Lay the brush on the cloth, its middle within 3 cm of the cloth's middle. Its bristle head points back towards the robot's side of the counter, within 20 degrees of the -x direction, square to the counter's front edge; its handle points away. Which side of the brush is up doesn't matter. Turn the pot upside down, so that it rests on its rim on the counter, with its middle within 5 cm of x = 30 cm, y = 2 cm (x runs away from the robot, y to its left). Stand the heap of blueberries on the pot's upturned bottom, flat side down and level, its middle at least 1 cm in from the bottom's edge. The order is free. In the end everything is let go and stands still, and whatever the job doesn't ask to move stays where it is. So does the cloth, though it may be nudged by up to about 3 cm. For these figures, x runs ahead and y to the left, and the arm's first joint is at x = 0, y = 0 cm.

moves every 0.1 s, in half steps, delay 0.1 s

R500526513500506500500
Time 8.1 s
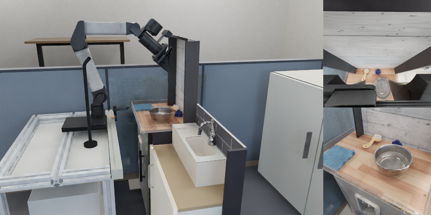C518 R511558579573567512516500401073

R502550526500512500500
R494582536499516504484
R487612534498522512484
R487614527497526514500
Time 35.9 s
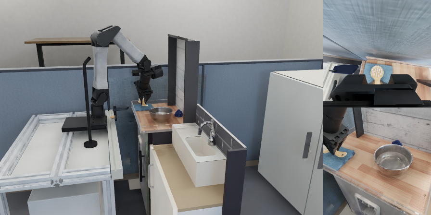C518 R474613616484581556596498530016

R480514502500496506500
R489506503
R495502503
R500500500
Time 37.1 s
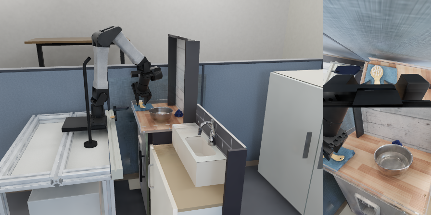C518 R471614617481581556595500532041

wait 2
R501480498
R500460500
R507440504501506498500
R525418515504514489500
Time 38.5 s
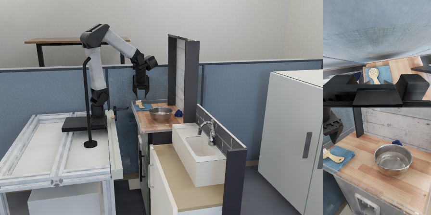C518 R473605617503584555600501494041

R506492489487564500500
R508490490489566501500
R509490491490566499500
R509488491492566499500
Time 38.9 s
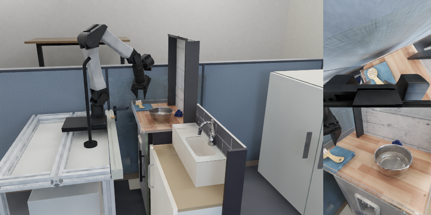C518 R473605617515587547594501467041

R509488491492566499500
R511488491492566497500
R513488494494566498500
R512486496494566498500
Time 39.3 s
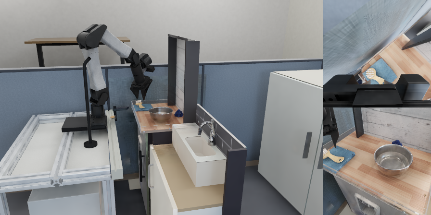C518 R474606616525590536581501442041

R514486496494566498500
R515484499496566499500
R520482504497566497500
R522478509499564496500
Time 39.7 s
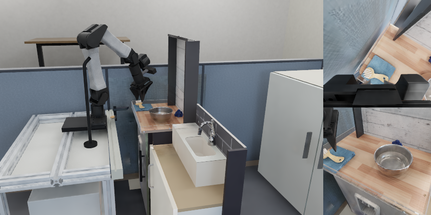C518 R473607613530593523561499421041

R523478512499564496500
R524478510499564496500
R523480512501564496500
R522480511501564496500
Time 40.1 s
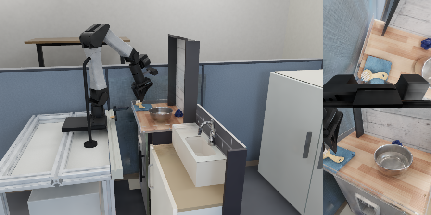C518 R474607611532594509537497407041

R521480513503564497500
R522480516504564495500
R522480516506562496500
R522482516506562496500
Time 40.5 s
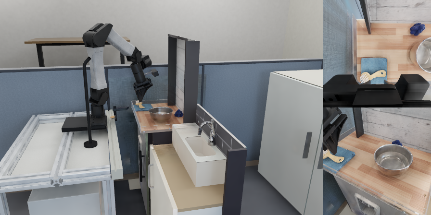C518 R474608610530596498509495401041

R522482516506562496500
R522482516506564496500
R524482516506564494500
R527482515506564494500
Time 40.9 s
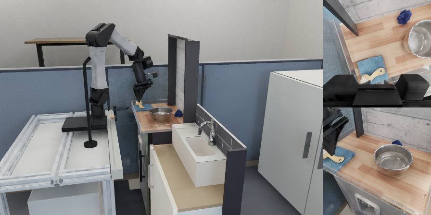C518 R473608609524596489482493402041

R527484515506564494500
R527484515508564494500
R527484513508564494500
R525484513508564494500
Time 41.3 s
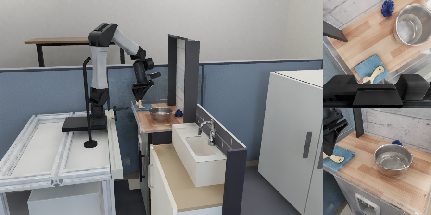C518 R473608609518597483455492411041

R525486515510562495500
R524486516510562495500
R522486516512564496500
R522486518514564496500
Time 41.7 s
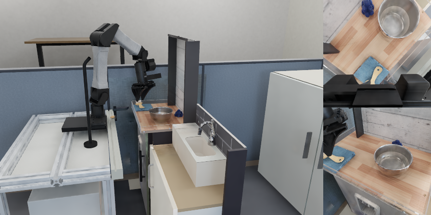C518 R473608608513597479435493425041

R520486517514564496500
R519486519513562498500
R517486518511558497500
R519486519511554497500
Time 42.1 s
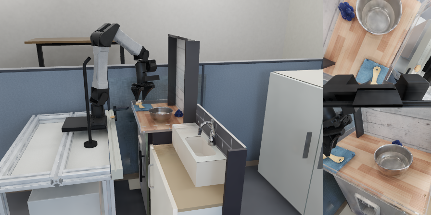C518 R473608607505598480414493449041

R520486517510542495500
R520486517510534495500
R518486515508522494500
R517486512506516496500
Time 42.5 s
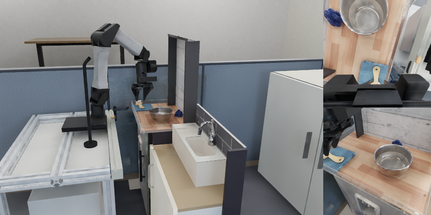C518 R473608608502598481407495463041

R515486511506510496500
R516486509506508496500
R516486509504508495500
R514486509504506495500
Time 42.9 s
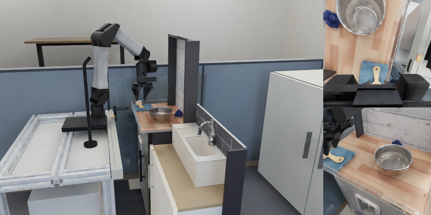C518 R473608608502598482406495465041

R510490508
R505494504
R502496501
R502496501
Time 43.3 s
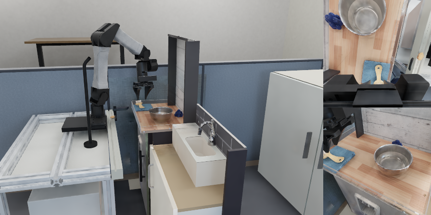C518 R475607609503599483406497467041

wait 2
R496512505506498502500
R491526508511500504500
R485536506511498506500
R472544495507498511500
R470540494505496510500
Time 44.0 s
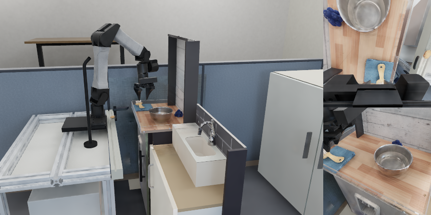C518 R476609611504599489405500468041

R473536493505496510500
R476530490501496509500
R477528488499496508500
R478530491499496508500
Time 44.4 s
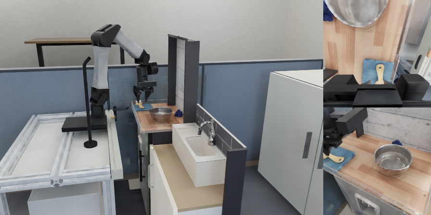C518 R475612612502600493405500469041

R478536489497496508500
R479532487497496508500
R478532484496496507500
R480532485496496507500
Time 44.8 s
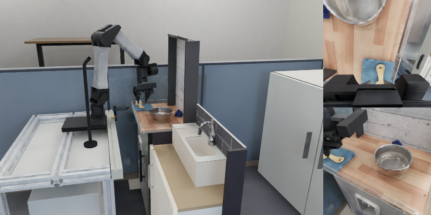C518 R474614612502600495405500469041

R480530485494494506500
R480526485493494508500
R480526485493494508500
R480524485494496506500
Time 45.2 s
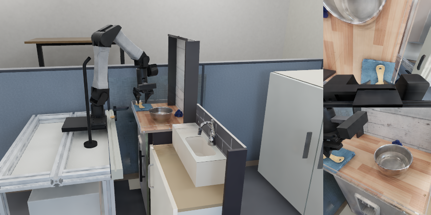C518 R474614612502600495405500469041

R482522485496496507500
R483518488496496505500
R489512494
R494506498
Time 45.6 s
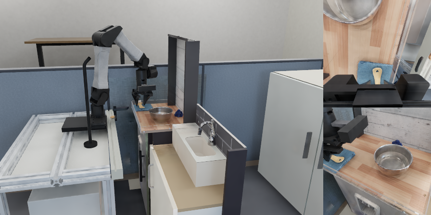C518 R472617611499600493406497467041

R498502499
hold
hold
R500500500500500500495
R500500500500500500495
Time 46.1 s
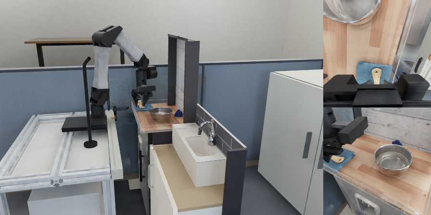C518 R472617611499600493406497467037

R500500500500500500490
R500500500500500500490
R500500500500500500490
R500500500500500500490
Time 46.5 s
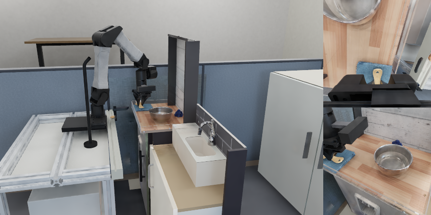C518 R472617611499600493406497467022

R500500500500500500490
R500500500500500500492
R500500500500500500495
R500500500500500500495
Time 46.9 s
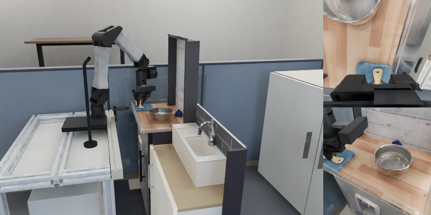C518 R472617611499600493406497467016

R500500500500500500505
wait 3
R498480499
R494460500
R493442502501492498500
R504424512506486494500
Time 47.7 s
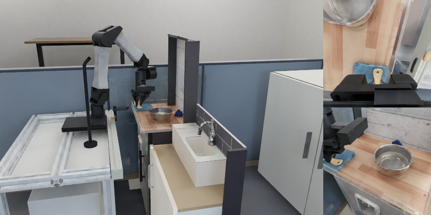C518 R469616608494599489406491467016

R511426518510474489500
R506440519512462489500
R501458515509452491500
R496466513509446492500
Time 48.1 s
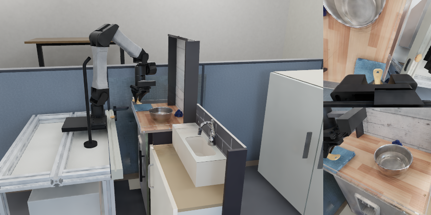C518 R468610608496599490412492454016

R497468514509442492500
R502468513509440492500
R506470515509440492500
R511470518509440491500
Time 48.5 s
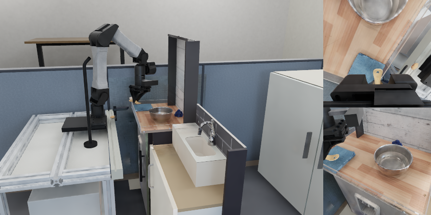C518 R466610607497599489427490432016

R515472520509438491500
R517474518509438492500
R520478517506438494500
R520482517506438496500
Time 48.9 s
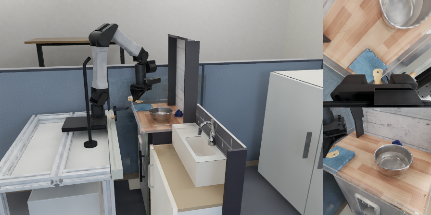C518 R467608608500600491447493416016

R520486517506440496500
R522486518506440496500
R525486519506442496500
R529486520506442496500
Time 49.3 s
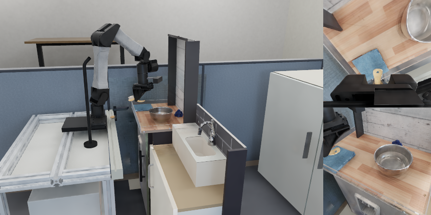C518 R469608609502600492472493404016

R531486521506444496500
R532486519506446496500
R534486520506448496500
R534486518506452496500
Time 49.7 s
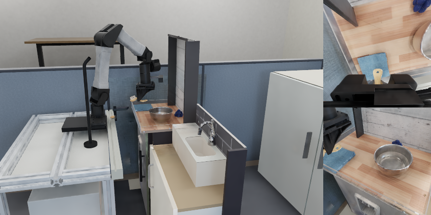C518 R473609611503600494501494400016

R534488518504456495500
R532492517504460495500
R530502516504468495500
R527510515506476496500
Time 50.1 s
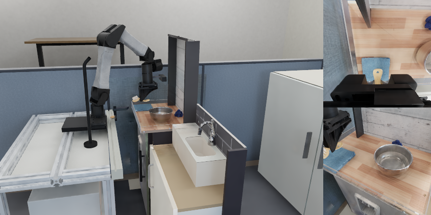C518 R475609612503600494519494402016

R521514513506484496500
R515516511503490497500
R506514506
R502516501
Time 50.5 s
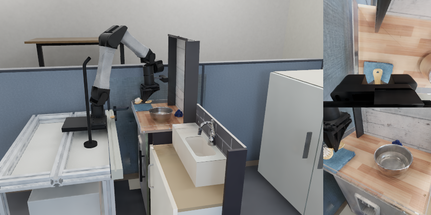C518 R478612615506600497527496404016

R501516498
R499518497
R499518497
R498516499
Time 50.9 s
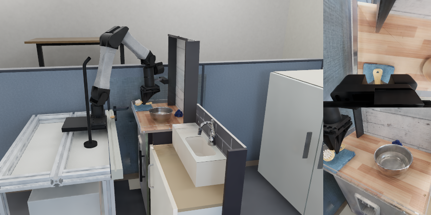C518 R478615615506600497528496404016

R498512499
R499510497
R499506497
R498504499
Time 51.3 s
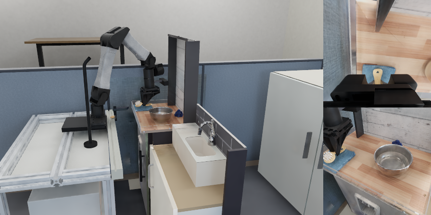C518 R478616615506600497528496404016

hold
hold
R500502500500500500525
R500502500500500500525
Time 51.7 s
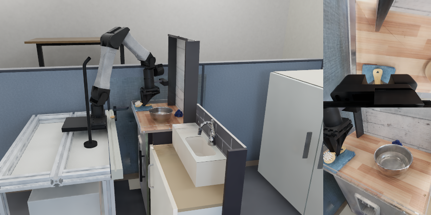C518 R478617614506600497528496404020

R500502500500500500516
hold
hold
hold
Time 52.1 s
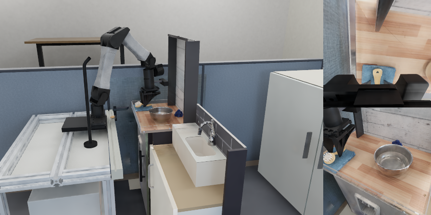C518 R478617614506600497528496404040

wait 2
R500480500
R501460498
R504438495502502494500
R517418499508504484500
R529404495512510470500
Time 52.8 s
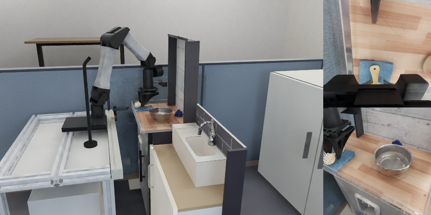C518 R475614611501600493528493404040

R534400486513514462500
R537416466509520454500
R533436446505526453500
R533456433501530454500
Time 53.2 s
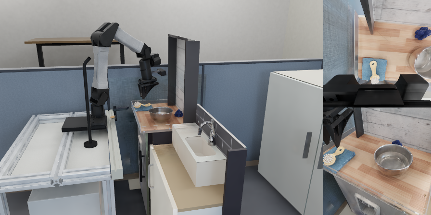C518 R478602608519598500522496402040

R538464430499530451500
R546470431499530451495
R549474430499530451495
R555480430499532451500
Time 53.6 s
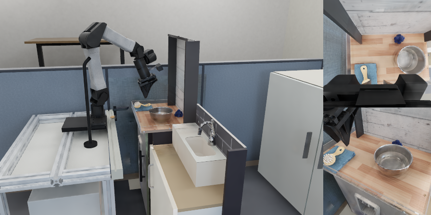C518 R483599600539592499510495401034

R555486430499530453500
R556492434499528458500
R550496439497526463500
R541496446495520471500
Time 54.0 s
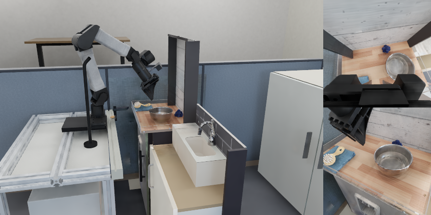C518 R494600591561579494493498400034

R523490461494514481500
R521488469496512482500
R525486475498510480500
R524488472499510483500
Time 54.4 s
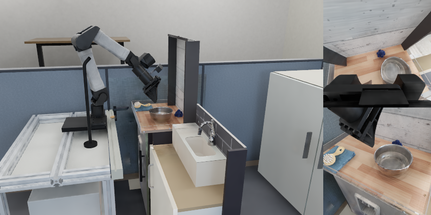C518 R497601587566575490488498401034

R520490473499510485500
R516490476498508487500
R511488480497508489500
R511488480497508491500
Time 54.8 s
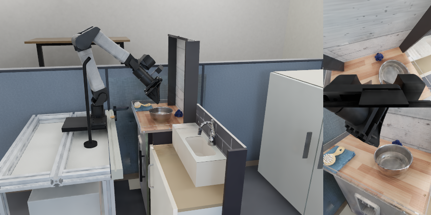C518 R500602585570571489484500401034

R515490480497508489500
R517492480497508489500
R509494480496506492500
R503494484495506496500
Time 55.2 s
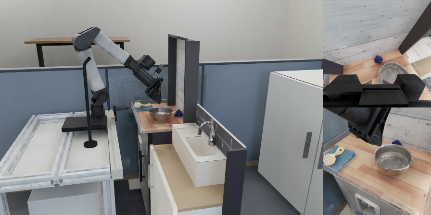C518 R502601584573568488483501402034

R503494486495506496500
R504492489497504497500
R502494488497504497500
R501494490
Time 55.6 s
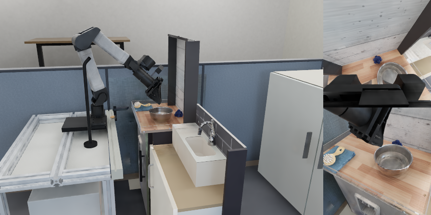C518 R502601583573567487482500402034

R503494491
R503492492
R501494496
R501494498
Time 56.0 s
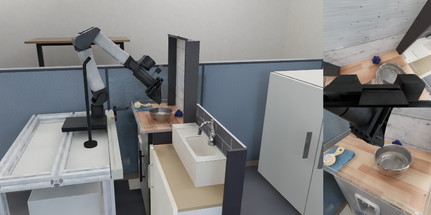C518 R502601582573567485481499402034

R500494500
R502494501
R499496502
hold
